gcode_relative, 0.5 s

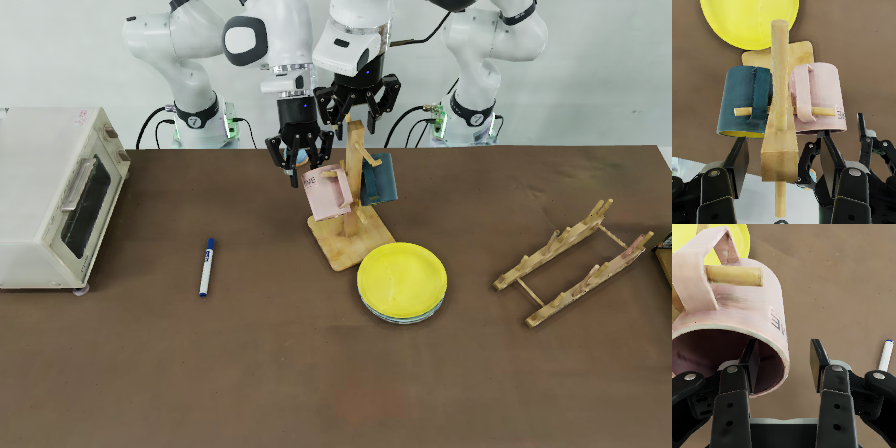R 439 -75 186, 62 8 -78, 39 -89 22, 42. L 452 19 329, 0 0 -100, 26 -97 0, 55. Camera 1066 -35 892, -59 2 -81, 3 100 1

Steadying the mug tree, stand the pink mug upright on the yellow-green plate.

T1 G91 G1 X-0.4 Y0.2 Z0.0 A0.0 B0.3 C-0.1 S0.0
T2 G91 G1 X0.0 Y0.2 Z0.0 A-0.2 B0.1 C-0.2 S10.9
